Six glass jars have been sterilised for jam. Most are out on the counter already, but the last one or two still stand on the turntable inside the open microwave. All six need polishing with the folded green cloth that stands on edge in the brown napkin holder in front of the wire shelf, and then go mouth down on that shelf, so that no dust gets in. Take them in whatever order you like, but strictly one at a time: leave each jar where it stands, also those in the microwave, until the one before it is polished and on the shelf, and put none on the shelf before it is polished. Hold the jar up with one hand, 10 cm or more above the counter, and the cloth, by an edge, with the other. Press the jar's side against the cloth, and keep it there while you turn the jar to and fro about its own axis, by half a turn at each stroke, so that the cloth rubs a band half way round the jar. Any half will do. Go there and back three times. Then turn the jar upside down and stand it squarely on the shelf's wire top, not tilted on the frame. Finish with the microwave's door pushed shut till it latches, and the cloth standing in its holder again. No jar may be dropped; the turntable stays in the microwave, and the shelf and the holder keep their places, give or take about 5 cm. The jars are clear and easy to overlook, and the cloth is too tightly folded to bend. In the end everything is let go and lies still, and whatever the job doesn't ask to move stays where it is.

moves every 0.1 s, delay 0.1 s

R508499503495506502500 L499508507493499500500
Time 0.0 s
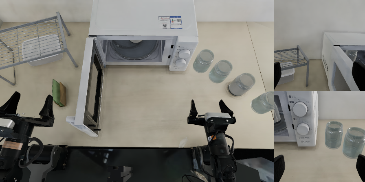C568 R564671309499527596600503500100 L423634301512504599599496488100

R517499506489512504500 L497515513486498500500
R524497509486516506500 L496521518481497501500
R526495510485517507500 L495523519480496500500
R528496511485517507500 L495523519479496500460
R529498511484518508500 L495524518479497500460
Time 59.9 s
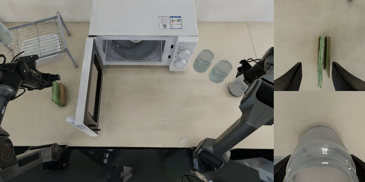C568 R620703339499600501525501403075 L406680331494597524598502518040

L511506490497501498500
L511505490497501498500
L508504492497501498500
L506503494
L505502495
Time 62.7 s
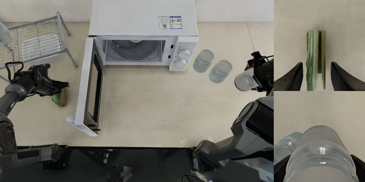C568 R613674333501598520519520404075 L410696330497598520599500516036

R469473497511502502490 L499503502501499500483
R465474499512502503490 L499503502501499500484
R466476500511501503490 L499503502500499500492
R465476501511501503490 L499502501500500500481
R463476502512501503490 L500501501500500501482
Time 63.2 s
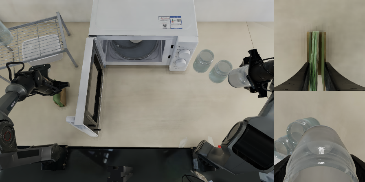C568 R601664331499594534516534407075 L410697330497598520599500516014

R465478502511501503490 L500500501500500501492
R464478503512501504490 L500500500500500500493
R463477503513501504490 L499500500500500500493
R466478504513501504490
R465477504514501505490 L499485500
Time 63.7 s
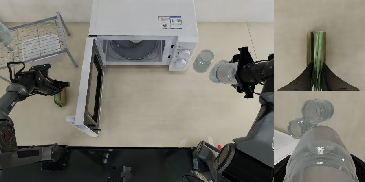C568 R586656330494588546513547412075 L410697331497598520598500517008

R463476504514500505490 L499470499
R465478504514500505490 L500463499
R465477503514500506490 L500456498
R464476503515500507490 L500455496
R466476503514500506490 L500457497
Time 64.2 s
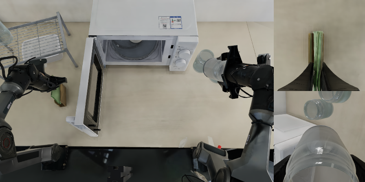C568 R572649330488580559510560421075 L410687331497598520598500517008

R466475502515499507490 L502456498504500498493
R466474501516499508490 L503455498507499496493
R470475501515499507490 L504457499508498496493
R471475500515498508490 L508456500510497493493
R472474500515498509490 L510455501513497492493
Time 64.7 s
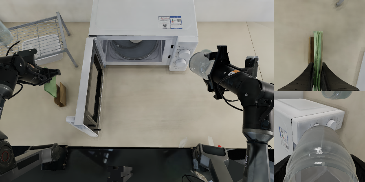C568 R558642329480568570507573432075 L411670332499596527598496518008

R474475499514498508490 L511457501513497491493
R474474499515498509490 L513456502514497491493
R475473498515498509490 L514454503515497490493
R479474499515498508490 L514456502514497490493
R480474498515497508490 L516456502514497490493
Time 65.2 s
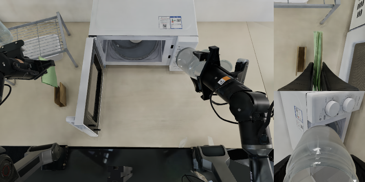C568 R546635328469554578501582443075 L415654334508589544596481521008

R480473498515497509490 L517455503514498489493
R481474497514497509490 L516457502514498490493
R482473497515497509490 L518456502514498489493
R482472496516496510490 L521455502515498488493
R484474496515497509490 L519459503514498488493
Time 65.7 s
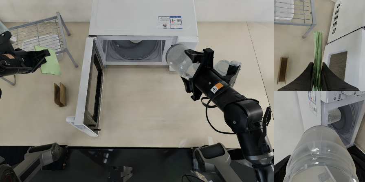C568 R537629326459539582494589455075 L421639336518579559592465519008

R484473496515496510490 L522459504515499487493
R483471495515495511490 L526457505516500486493
R486474495514496509490 L524463504514500488493
R483473493515495511490 L530467503514502486493
R481473492516494513490 L536470503515503483493
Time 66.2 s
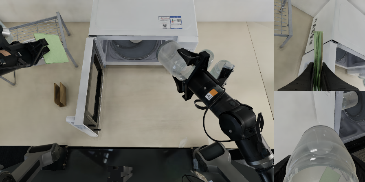C568 R530624324450523583487593466075 L429626339529564571584447514008

R486476494514495510490 L529476502512503486493
R486476493515495510490 L532483501510503485493
R484477491515494511490 L538487500510504483493
R487478491514495510490 L534489499509504485493
R488479491514495510490 L535491499508504485493
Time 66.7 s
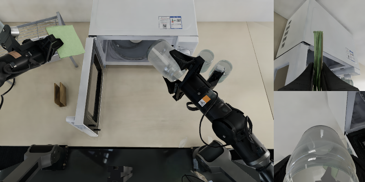C568 R522621321441506581478595477075 L443621340543547577572430502008

R488479490514495511490 L538492498508504484493
R489480490513495510490 L537493497507504484493
R491481491512496510490 L538494495506503484493
R493483493511497509490 L539494492506503484493
R494484494511497509490 L541495491506503483493
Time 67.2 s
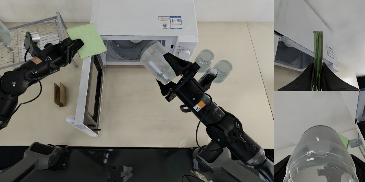C568 R517618318436492576471595486075 L459622340556532576557418493008

R497484495509498507490 L527494494504502488493
R497486495508498506490 L526495492503501489493
R495488495507497505490 L531497489501502489493
R495489495508497506490 L538502487500502488493
R496489496507497505490 L527502491500501491493
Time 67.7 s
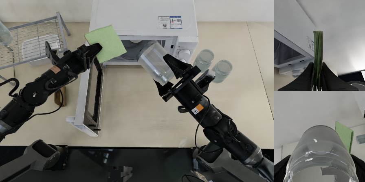C568 R516617317435483574465593491075 L473622335564519575541410488008

R496488495507498505490 L526503489499499492493
R495488494507497505490 L529504484498499491493
R497488495507498505490 L525504485497499493493
R496497497505499505490 L521507485496498495493
R494503498505499503490 L519507485497498496493
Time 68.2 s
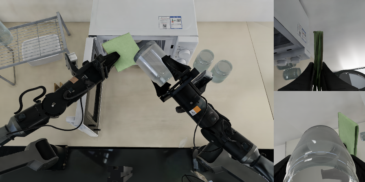C568 R514617316434478571462592493075 L486624329566513574530405491008

R495505499505499503490 L516506486498499497493
R496505500504500503490 L509504492
R496503499504500503490 L503501497
R496502498504500503490
R498498499504500504490
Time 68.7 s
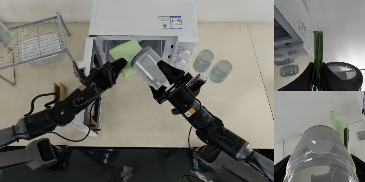C568 R512623317433478571462592494075 L490626325566513574527404493008

R498498499504500503490
R497500499504500502490 L501498499
R496502499503500502490 L501498499
R496504499 L501498499
R496506500 L501498499
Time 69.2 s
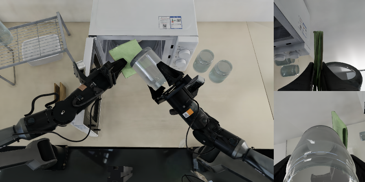C568 R512624317434474571460591496075 L490626325565514574527404494008

R496505500 L501498499
R497504499 L501497499
R497503499 L501497498
R497503499511503488490 L501497499
R497503499522508477490 L500498499
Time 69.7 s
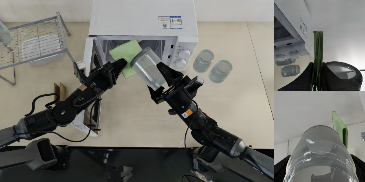C568 R512625317435472571459591498075 L490627325565514574528404493008

R497503499535513462490 L500498499
R497504499544517453490 L500498499
R497504499548519448490 L500497500
R497504500550520447490 L499498500
R497504500550520447490 L499498500
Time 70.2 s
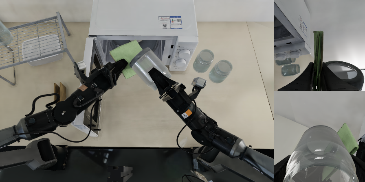C568 R511624316434473570514587547075 L491627325566514574528404493008

R498504500550520447490 L499498501
R498504500550521447490 L499498500
R498505500550521446490
R498504500550521447490
R498505501549520447490
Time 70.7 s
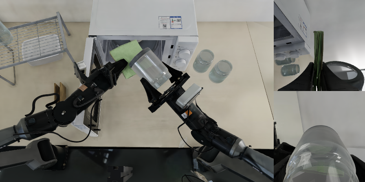C568 R511623316433474570571506570075 L491627325566514574528404493008

R498505501549520448490
R498504501549520448490
R498505500549521447490
R498504500549521447490
R498505500543518453490
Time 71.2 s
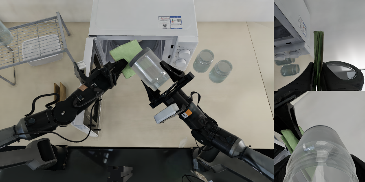C568 R510624315434474570555419521075 L491626325566514574528404493008

R498505501537516459490
R498504500522509475490
R498505500511505486490
R498505500502501495490
R498504500
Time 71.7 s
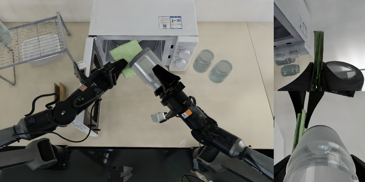C568 R510624315435473571516404478075 L491627325566514574528404493008

R498504500
R498504500
R499504500
R499503500
R499503500
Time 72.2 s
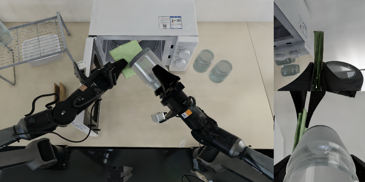C568 R510624315435474571515404478075 L491627325566514574528404493008

R499503500
R499503500
R499503500
R499502500
R499502500
R499502500
R499502500
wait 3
R499501500489495511490 L500500501
R499502500479491522490
R500501500466485536490
R498501499458482544490
R499501499454480548490
R499501500453480549490
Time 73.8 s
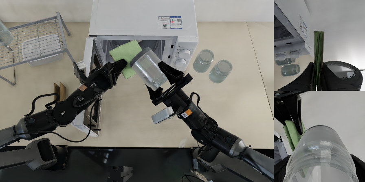C568 R510624316435474571554418520075 L490627325566514574528404494008

R498502499452479550490
R498501499453480550490
R498501499453480550490
R498501499453479550490
R499502499452479550490
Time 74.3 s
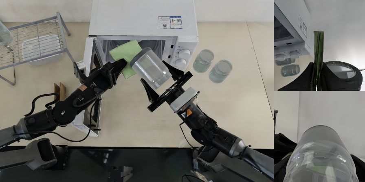C568 R511624316434474571572504569075 L490627325566514574528404493008

R498502499452479550490
R498501499453480549490
R498502499453480549490
R498502499453480549490
R498502499453479550490
